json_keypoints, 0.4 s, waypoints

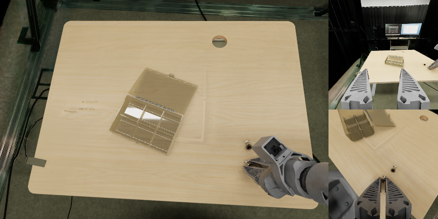R 524 -153 19, 24 24 -94, 71 -71 0, 16. L 337 256 182, 93 -2 -36, -2 -100 -1, 119. Camera 392 23 783, 35 9 -93, 6 -100 -7
{"right": {"points": [494.8, -182.8, 132.0, 511.3, -140.9, 19.4, 536.5, -166.0, 19.3]}, "left": {"points": [225.4, 258.2, 225.4, 336.0, 186.8, 181.8, 338.8, 325.5, 182.7]}}

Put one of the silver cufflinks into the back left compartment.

{"right": {"points": [500.5, -165.9, 148.7, 520.6, -125.2, 36.6, 541.4, -146.2, 36.6]}, "left": {"points": [225.4, 258.2, 225.4, 336.0, 186.9, 181.8, 338.8, 325.4, 182.7]}}
